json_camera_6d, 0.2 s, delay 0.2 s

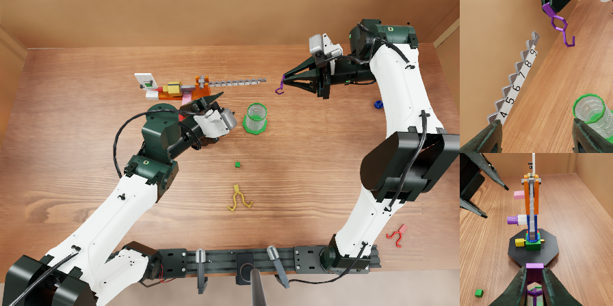R 141 -178 602, -95 5 30, 6 -94 34, 11. L -14 -114 602, 68 -59 44, 48 81 34, 51. Camera 785, -1 -32 -95
{"right": {"position": [0.141, -0.178, 0.602], "rotation": [-0.302, -0.343, -0.889, 0.059, -0.938, 0.342], "gripper": 0.011}, "left": {"position": [-0.014, -0.114, 0.602], "rotation": [0.557, 0.017, -0.830, 0.481, 0.808, 0.339], "gripper": 0.051}}

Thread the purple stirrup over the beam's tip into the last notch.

{"right": {"position": [0.133, -0.180, 0.591], "rotation": [-0.269, -0.327, -0.906, 0.043, -0.944, 0.328], "gripper": 0.000}, "left": {"position": [-0.014, -0.114, 0.602], "rotation": [0.558, 0.016, -0.830, 0.481, 0.808, 0.339], "gripper": 0.051}}
